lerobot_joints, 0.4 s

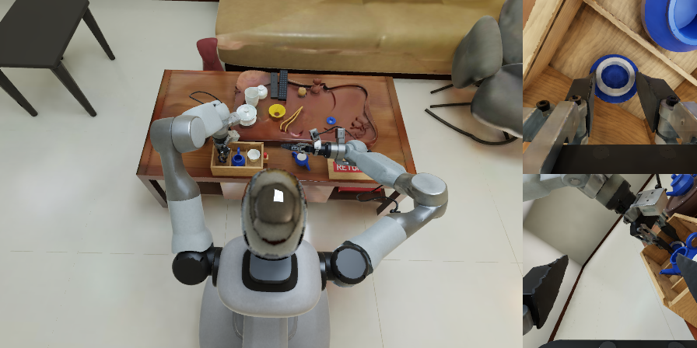R joints -146 -37 90 84 121 -18 -64, 492 -44 191, 2 100 5, 60 3 -80, 85. L joints 107 83 -39 -84 -108 34 39, 522 219 38, -3 4 -100, -82 -57 0, 32. Camera -157 22 1176, 47 1 -88, 4 -100 1
{"right_j1.pos": -146.2, "right_j2.pos": -36.9, "right_j3.pos": 90.1, "right_j4.pos": 83.6, "right_j5.pos": 120.9, "right_j6.pos": -17.8, "right_j7.pos": -64.3, "right_grip.pos": 92, "left_j1.pos": 106.8, "left_j2.pos": 82.5, "left_j3.pos": -38.6, "left_j4.pos": -83.7, "left_j5.pos": -107.6, "left_j6.pos": 34.5, "left_j7.pos": 39.0, "left_grip.pos": 35}

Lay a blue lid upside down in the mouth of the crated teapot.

{"right_j1.pos": -138.5, "right_j2.pos": -33.2, "right_j3.pos": 87.8, "right_j4.pos": 84.7, "right_j5.pos": 110.7, "right_j6.pos": -21.2, "right_j7.pos": -60.0, "right_grip.pos": 92, "left_j1.pos": 100.5, "left_j2.pos": 82.6, "left_j3.pos": -38.2, "left_j4.pos": -83.8, "left_j5.pos": -105.6, "left_j6.pos": 36.3, "left_j7.pos": 45.0, "left_grip.pos": 24}
